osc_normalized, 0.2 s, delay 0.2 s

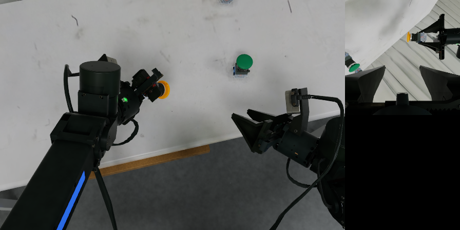R 336 -136 195, 71 63 -31, -25 64 73, 71. L 434 45 171, 49 -49 -72, -22 73 -64, 42. Camera 172 40 817, 30 -5 -95, -18 -98 0

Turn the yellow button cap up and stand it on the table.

[0.043, 0.098, -0.018, 0.156, 0.125, 0.115, -0.67, -0.093, -0.007, 0.009, -0.223, -0.018, 0.003, 1.00]
